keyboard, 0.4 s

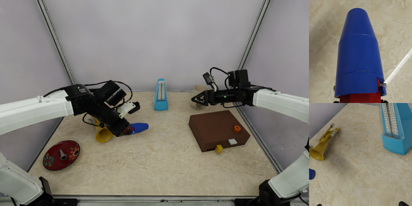R 203 435 555, -81 42 40, 57 44 69, 71. L -119 475 401, 36 89 27, 65 -4 -76, 34. Camera 659, 0 64 77, 100 0 0

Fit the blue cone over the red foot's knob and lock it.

R> a47 r2 s66 i6 q17 j12 L> d40 r47 w28 i5 e24 l14 x34
